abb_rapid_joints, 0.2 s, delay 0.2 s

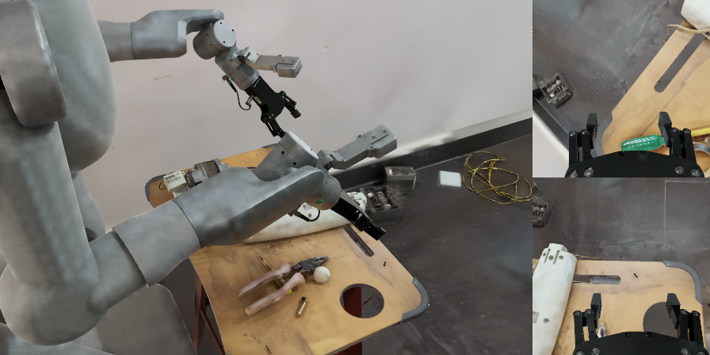R joints 1 0 -11 -98 13 55 -13, 498 -143 149, 69 8 -72, 6 -100 -6, 69. L joints -18 33 25 -80 6 32 -40, 534 228 125, 55 -33 -77, -73 -64 -25, 65. Camera 44 -714 795, 33 72 -62, 91 -42 0
T_ROB_R: MoveAbsJ [1.2,0.0,-11.0,-97.9,12.7,54.9,-13.2], vmax, fine, tool0;
T_ROB_R: g_MoveTo 69.4;
T_ROB_L: MoveAbsJ [-18.5,32.8,25.2,-79.7,6.1,31.7,-39.6], vmax, fine, tool0;
T_ROB_L: g_MoveTo 65.4;

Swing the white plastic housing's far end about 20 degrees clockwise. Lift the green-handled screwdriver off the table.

T_ROB_R: MoveAbsJ [-1.5,-5.8,-13.5,-100.1,17.5,59.3,-23.4], vmax, fine, tool0;
T_ROB_L: MoveAbsJ [-26.5,36.7,34.6,-75.4,11.9,23.6,-50.3], vmax, fine, tool0;
T_ROB_L: g_MoveTo 64.7;
